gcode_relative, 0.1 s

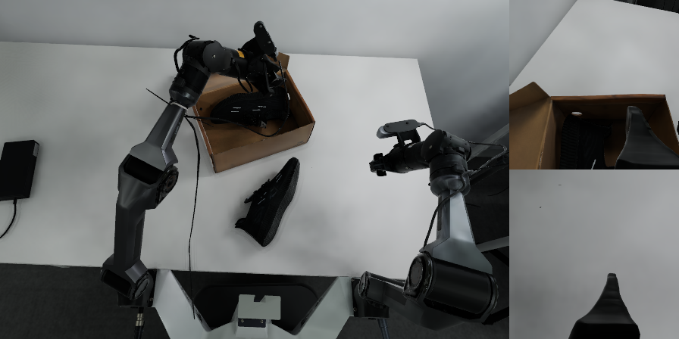R 304 -327 170, 30 8 -95, 24 -97 -1, 60. L 477 -36 287, 36 -70 -62, -91 -40 -6, 30. Camera -48 8 882, 41 0 -91, 4 -100 2

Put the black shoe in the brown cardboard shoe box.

T1 G91 G1 X0.0 Y0.0 Z0.0 A0.0 B0.0 C0.0 S60.7
T2 G91 G1 X-1.4 Y-1.4 Z-1.0 A0.0 B0.6 C0.4 S30.0
